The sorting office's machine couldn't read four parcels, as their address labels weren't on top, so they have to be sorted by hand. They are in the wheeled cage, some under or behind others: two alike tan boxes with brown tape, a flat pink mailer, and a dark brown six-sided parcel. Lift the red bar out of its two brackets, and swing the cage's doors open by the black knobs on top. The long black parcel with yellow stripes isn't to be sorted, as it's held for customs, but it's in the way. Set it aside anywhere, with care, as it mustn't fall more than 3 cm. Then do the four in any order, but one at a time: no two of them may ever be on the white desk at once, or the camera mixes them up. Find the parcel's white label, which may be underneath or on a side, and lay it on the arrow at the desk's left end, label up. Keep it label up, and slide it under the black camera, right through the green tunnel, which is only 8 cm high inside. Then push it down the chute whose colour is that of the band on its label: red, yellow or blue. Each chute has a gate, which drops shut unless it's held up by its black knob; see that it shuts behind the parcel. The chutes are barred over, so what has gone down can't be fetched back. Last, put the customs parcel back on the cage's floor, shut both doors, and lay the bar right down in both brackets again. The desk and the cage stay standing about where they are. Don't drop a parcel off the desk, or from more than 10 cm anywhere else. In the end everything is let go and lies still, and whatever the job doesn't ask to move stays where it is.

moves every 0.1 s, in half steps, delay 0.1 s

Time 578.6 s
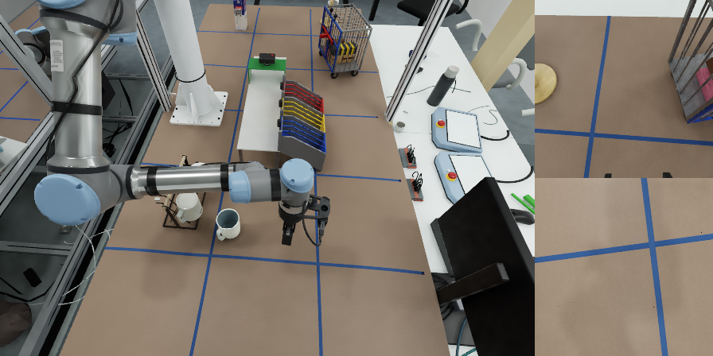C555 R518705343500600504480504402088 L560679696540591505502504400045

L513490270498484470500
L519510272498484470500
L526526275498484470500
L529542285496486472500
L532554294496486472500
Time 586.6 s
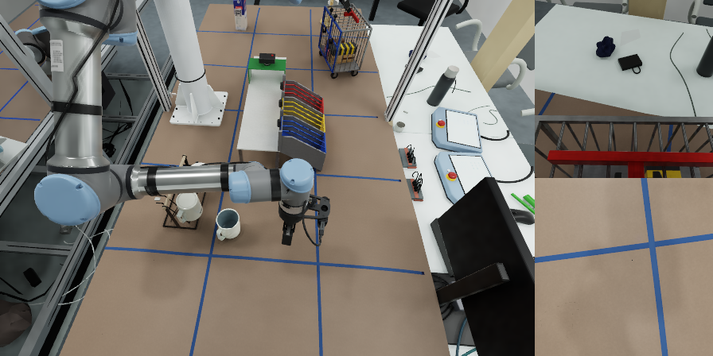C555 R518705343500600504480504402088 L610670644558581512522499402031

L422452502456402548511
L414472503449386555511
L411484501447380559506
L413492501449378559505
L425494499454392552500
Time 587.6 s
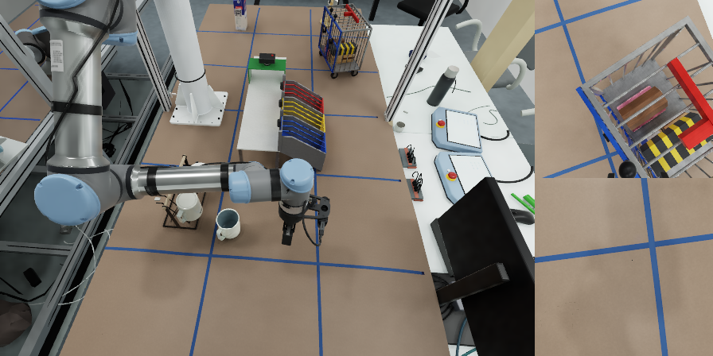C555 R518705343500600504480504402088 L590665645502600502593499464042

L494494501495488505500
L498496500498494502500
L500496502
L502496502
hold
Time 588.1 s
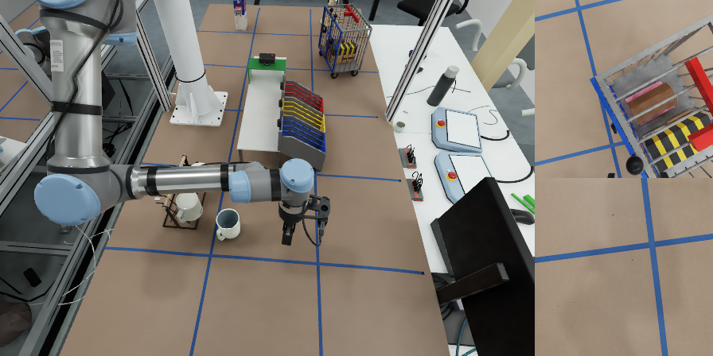C555 R518705343500600504480504402088 L589665645499600500595501470042

hold
hold
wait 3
L500516500
L500532498
L498554498
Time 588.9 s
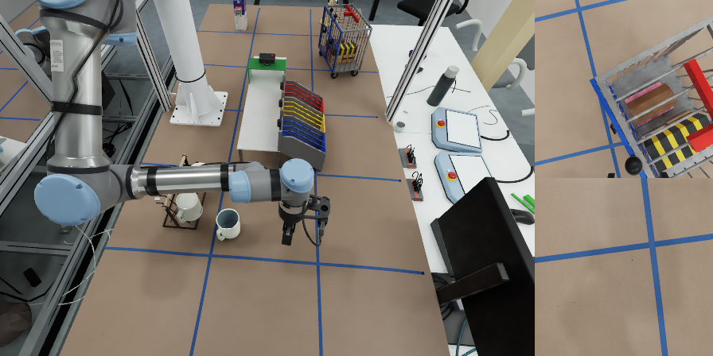C555 R518705343500600504480504402088 L589665645500600500595500470042

L496576499
L492570499500500500484
L488558500500500500484
L482540498500506500484
L476526499500510500490
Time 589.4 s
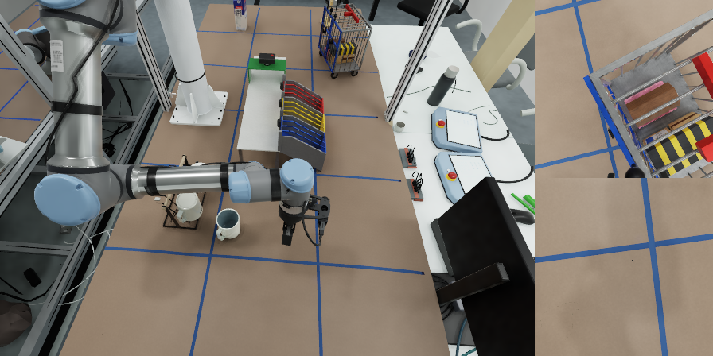C555 R518705343500600504480504402088 L589674645500600500595500470031

L448514501500530500495
L422510502500550500500
L395506517500568502500
L377506530500580502500
L372504553500588502500
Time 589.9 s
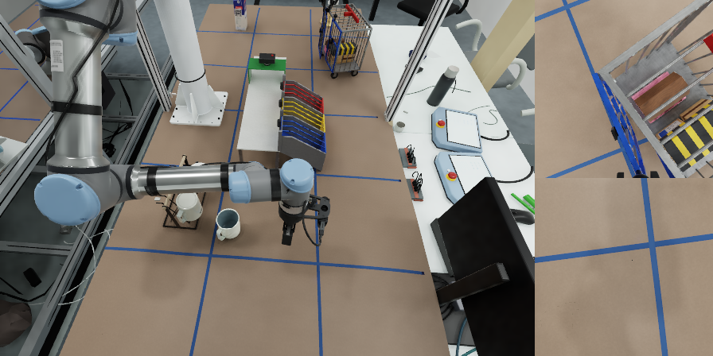C555 R518705343500600504480504402088 L579675645500600500586500449026

L372504571500592502500
L385504591500592500500
L397502608500594500500
L419500625500594500500
L439500637500594500500
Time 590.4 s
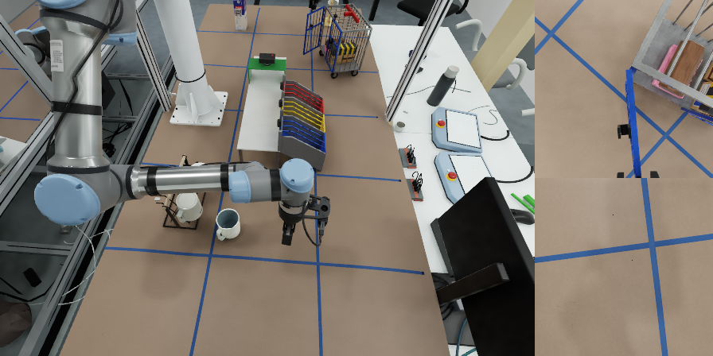C555 R518705343500600504480504402088 L562675658500600500553500415026

L463500636500590500500
L483500633500584500500
L499500615498574500500
L511500599498562502500
L519502586500554502500
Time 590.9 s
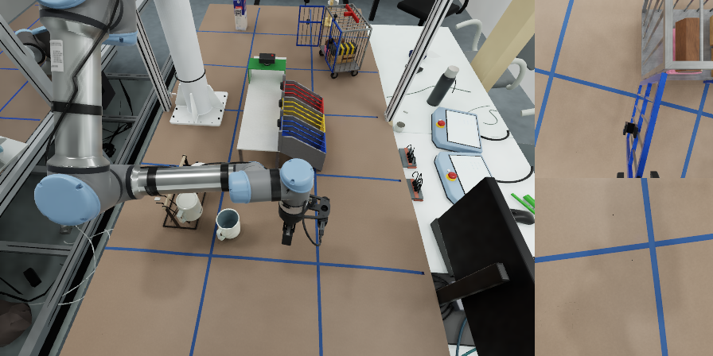C555 R518705343500600504480504402088 L558675677500600500511500401026

L526502575500550502500
L526502563500542500500
L525502553500536500500
L519488536500526500500
L513472523500516500500
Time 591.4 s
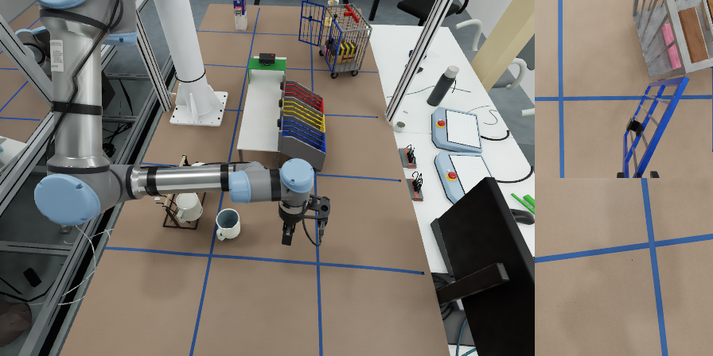C555 R518705343500600504480504402088 L562675688500600500488500401026

L517446492500516500500
L522424467500518500500
L542434416498532500508
L560450371498546500508
L574470337498558500513
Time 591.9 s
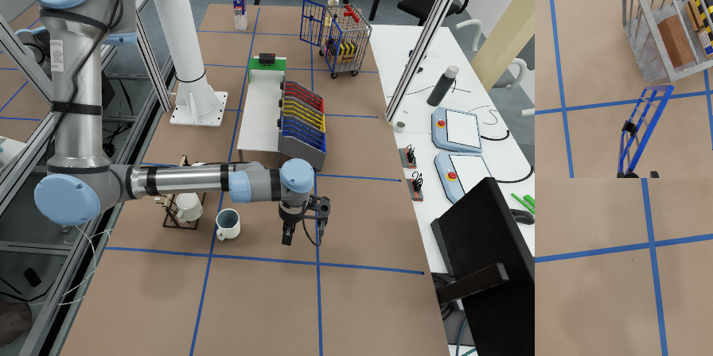C555 R518705343500600504480504402088 L566666683500600500477500403026

L583488314500564502513
L588494301500568502510
L591498297500570500508
L588500301500568500500
L586502308500566500500
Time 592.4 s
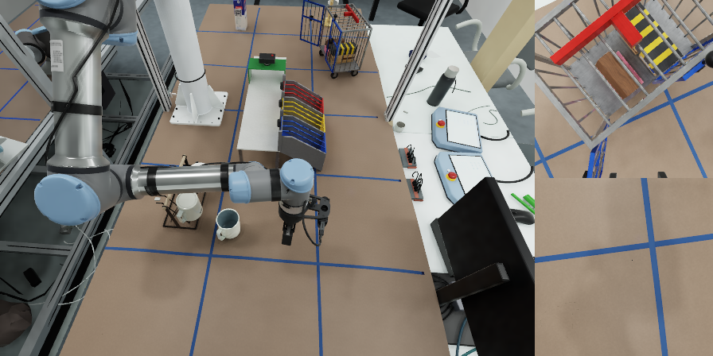C555 R518705343500600504480504402088 L580665655500600500446500416041

L573502333500558500500
L561502359500550500500
L548502387500540500500
L539504408500532500500
L524504436500522500500
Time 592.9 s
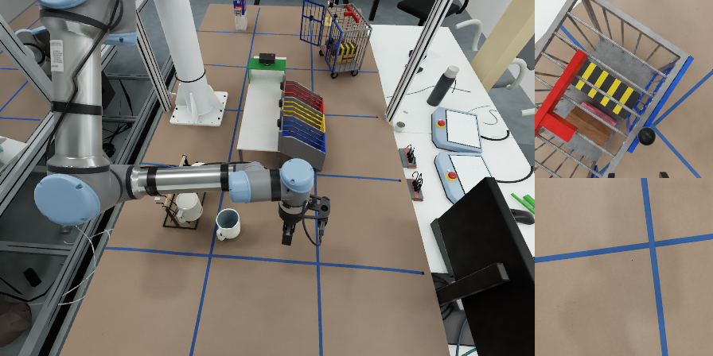C555 R518705343500600504480504402088 L590664633500600500425500434042

L515504460500514502500
L507504477500508502500
L502502488
L499502492
L499502494
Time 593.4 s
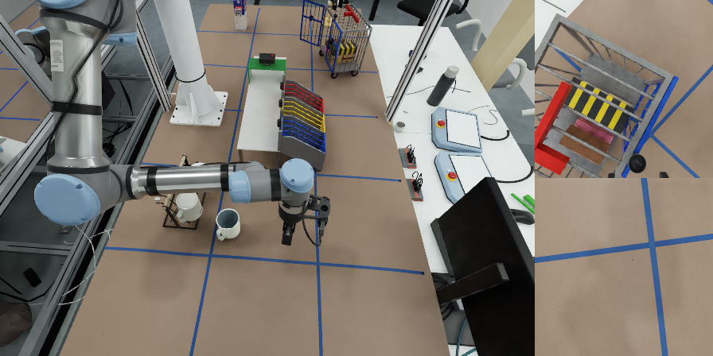C555 R518705343500600504480504402088 L592665629500600500421500438042

L498502496
hold
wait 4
R499484506 L500516502
R498470514 L500532502
R494428533 L500554502
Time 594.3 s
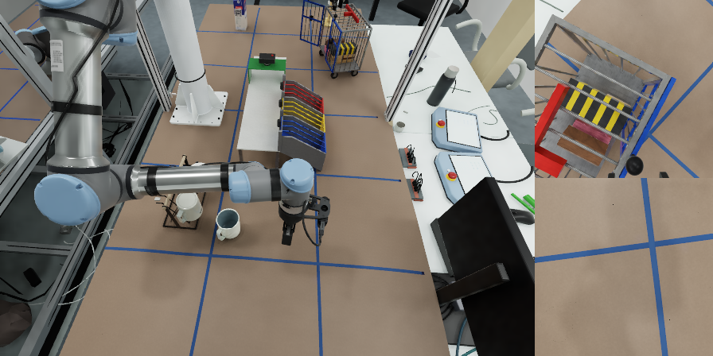C555 R518704343500600504480504402088 L592665628499600500421499439042

R492390549 L501572504
R489348570 L496566502500498498484
R487320586 L492552503500498498484
R482314613501492496500 L484534500500492500484
R477318634505484491500 L475520497500486500490
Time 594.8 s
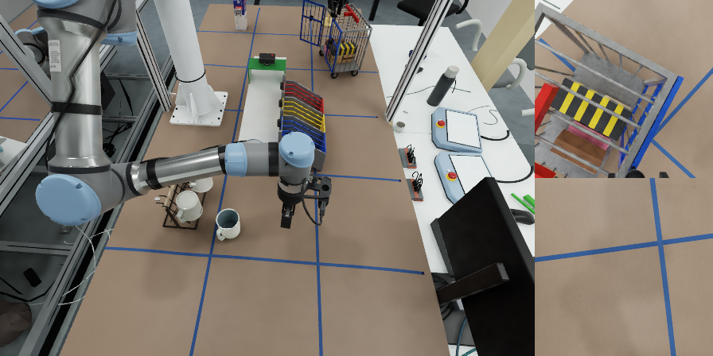C555 R517685353500600504480504402088 L591674628500600500422500438031

R473348665508470485500 L449510482500466500495
R468378690511458478500 L425506469500446500500
R464420710513446472500 L406504445500428500500
R462456727516438470500 L396502427502418500500
R459488733518432465500 L401502404502410500500
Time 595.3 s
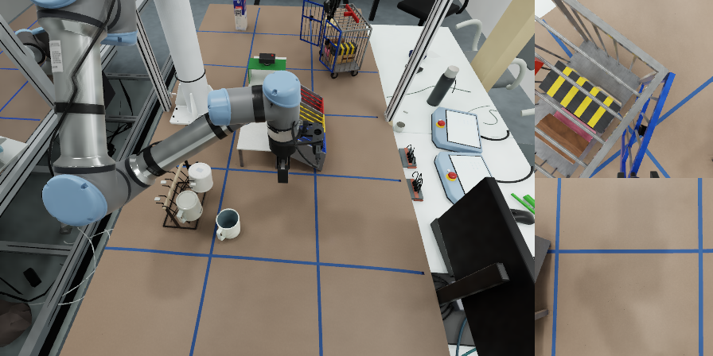C555 R513666379509599509500509400088 L581675623500600500439499421026

R458508737519428463500 L411500388502408500500
R458518739519426463500 L431500374500406500500
R456524741519426463500 L452498361500406500500
R456526741519424463500 L478498358500408500500
R456528741521424463500 L496498361500412500500
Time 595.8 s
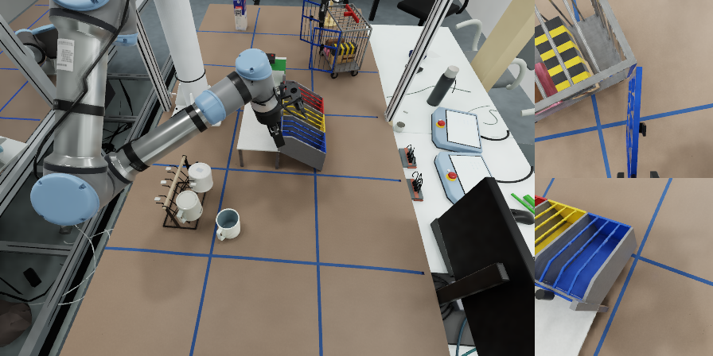C555 R508668415521595524539514409088 L570675605500600500483500401026

R454528742521424461500 L513500379500424500500
R454530742521424461500 L523500398500434500500
R454530742521426461500 L531500413500444500500
R454530742521426463500 L537500425500448500500
R459532743521426463500 L537500439500456500500
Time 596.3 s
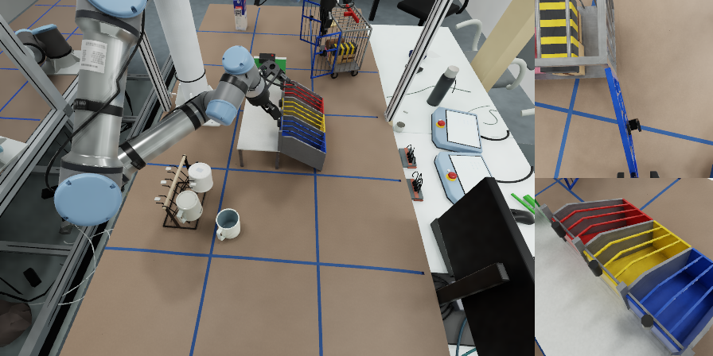C555 R502673451526587543574511434088 L573675588499600500520500402026

R460538741520426465500 L536500449500462500500
R468548738519430471500 L526486464500474498500
R474558737515432476500 L517472478502484498500
R483570728512438482493 L499448506503494492500
R490580719507442489493 L484428534506502483500
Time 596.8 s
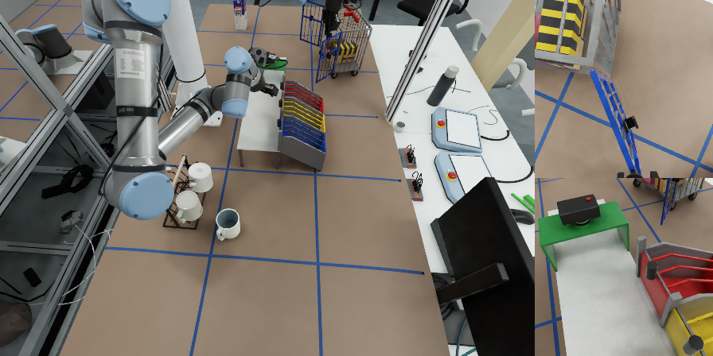C555 R497680486519578559594502466088 L576674582500600500534500406026

R497580694505450493493 L458444582510510466500
R499576669501458496490 L433468623514518450500
R501560631502468498500 L417500656516522437500
R501546599500476500500 L405522671519526429500
R500530563500484500500 L425558671520524419533
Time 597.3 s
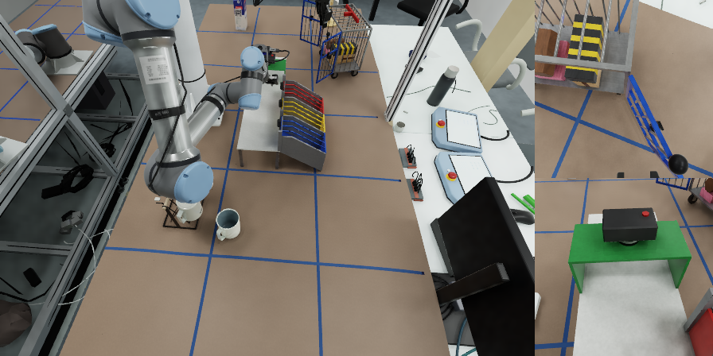C555 R497691512508577564599500488078 L568669598522597505527499404026

R499518538500492500500 L446588664521520413533
R499510520 L487620635521514411540
R499506510 L520644610517508413540
R501504506 L551648582514506424540
R501502504 L572648561510502434533
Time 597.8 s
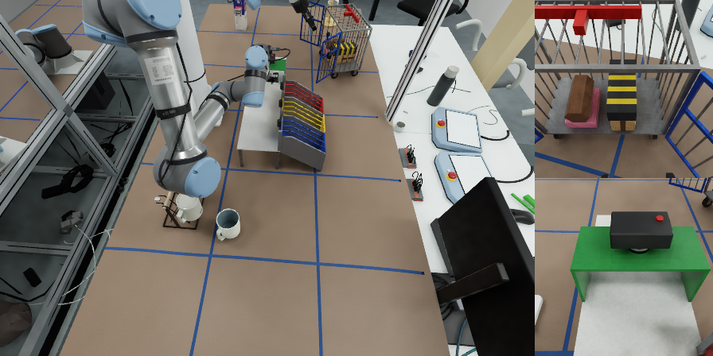C555 R497693517505577564600500492077 L565687619562577512518500402065

L591640547508502449521
L603628535505500461520
L606610527505500473511
L605596521503500479500
L586572511502500486500
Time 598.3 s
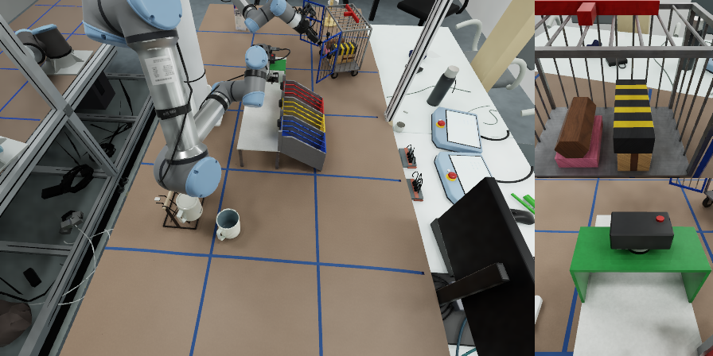C555 R497693517505577564600500492077 L579706624578561514517500402086

L570554509503500490500
L547532508501500494500
L529518506
L517508504
L511502505
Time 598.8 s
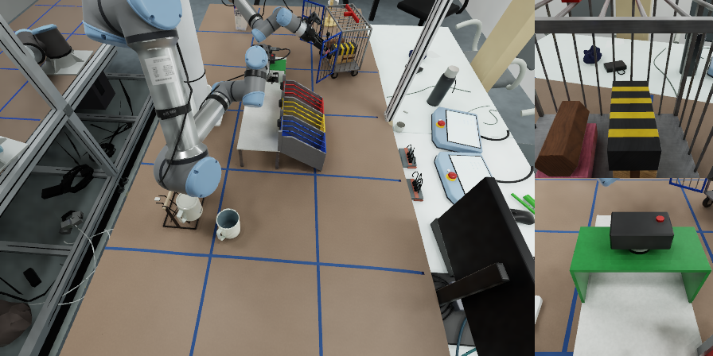C555 R497693517505577564600500492077 L587713625580558514517500401086

L506500503
L504498503
L502498502
hold
hold
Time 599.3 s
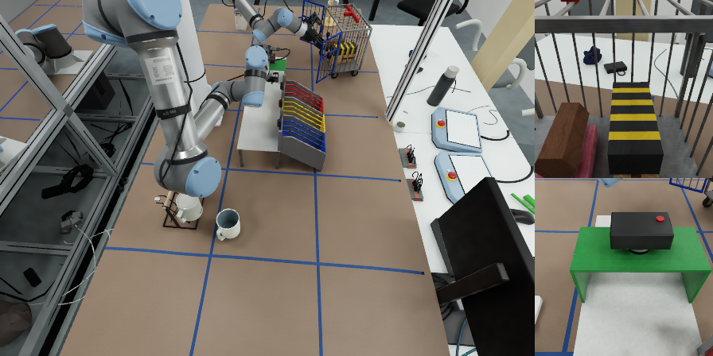C555 R497693517505577564600500492077 L588713625581557514517500402086

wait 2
L510504501
L523508503
L545518508
L564528512
L578532514
L584536513
L574532513
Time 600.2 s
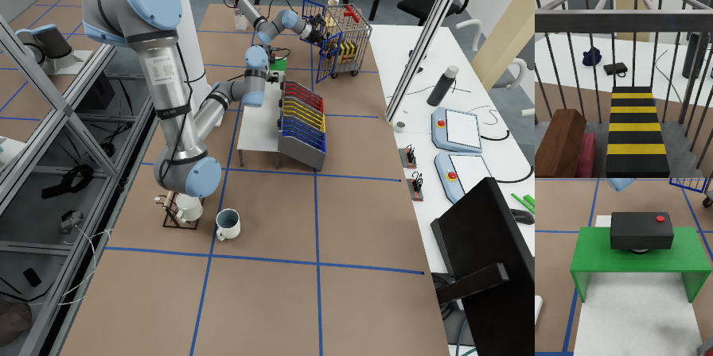C555 R497693517505577564600500492077 L596716627581557514517500402086

L562526510
L541518507500500500460
L525510503500500500460
L512506502500500500460
L504502499
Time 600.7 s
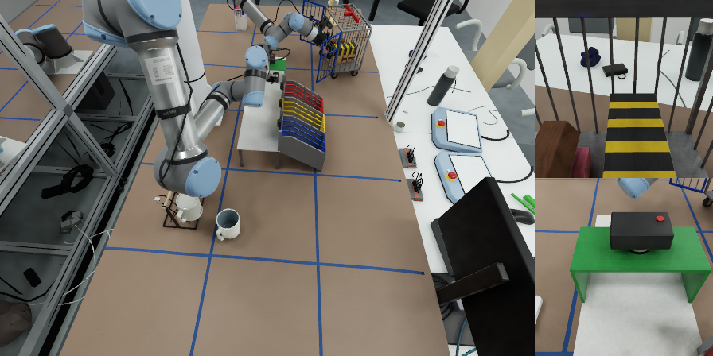C555 R497693517505577564600500492077 L603719628581557514517500402073

L500502500500500500460
L498500500500500500460
L492490499500500500460
L486478498500500500460
L457470497
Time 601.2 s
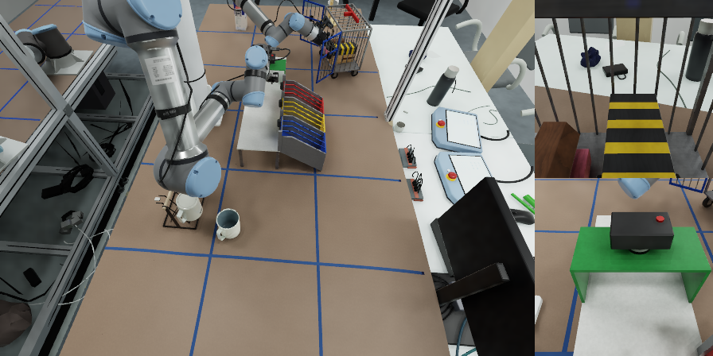C555 R497693517505577564600500492077 L603719628581557514517500402061

L431468499500504500490
L385474501500510500490
L347482503500514500490
L315486505500518500490
L295490508500518502490
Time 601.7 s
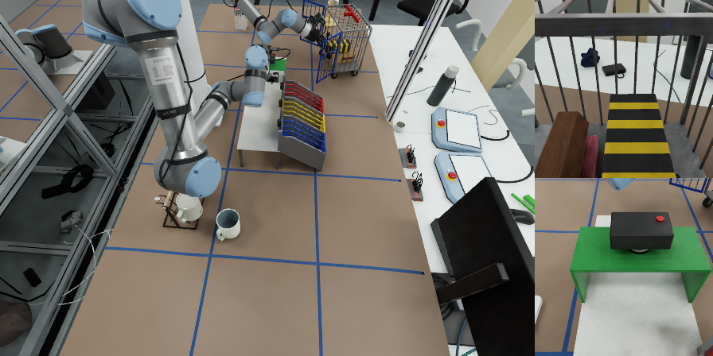C555 R497693517505577564600500492077 L588715628581557511514500401061

L292512514500524502490
L293534522500528502490
L331578534500536500490
L367614545500540500490
L407628546500538500490
